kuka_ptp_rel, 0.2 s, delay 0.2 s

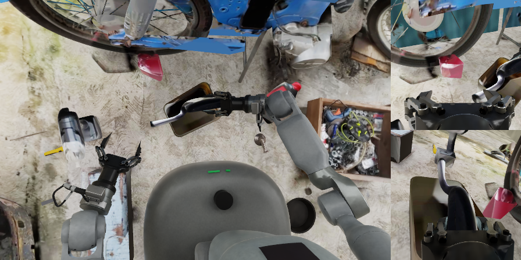R joints -40 75 -1 60 -21 25 -55, 448 50 135, 8 84 -54, 93 14 35, 54. L joints 113 -65 -51 -115 -22 10 21, 310 331 255, 79 -23 -56, -28 -96 0, 97. Camera 298 201 1021, 5 -13 -99, 0 -99 13

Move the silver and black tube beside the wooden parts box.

R: PTP_REL {A1 -0.56, A2 -0.67, A3 0.34, A4 2.46, A5 0.39, A6 -2.09, A7 -0.68}
R: GRIP(13.8)
